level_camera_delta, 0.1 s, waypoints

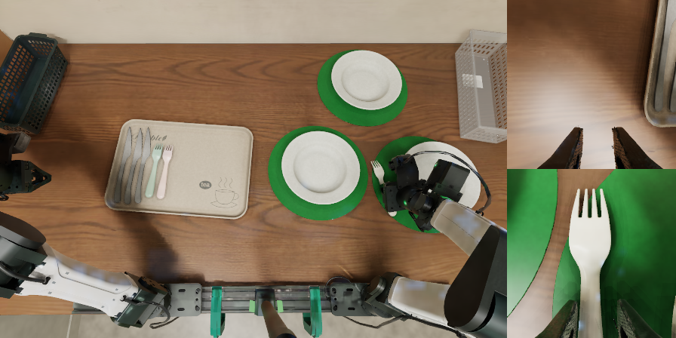R 366 767 213, -9 87 49, 98 -1 19, 27. L -490 663 204, 25 93 27, 97 -26 1, 22. Camera 785, 1 95 33, 100 -1 0

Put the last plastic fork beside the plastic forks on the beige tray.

R498502497499502501501 L500500500499500501499
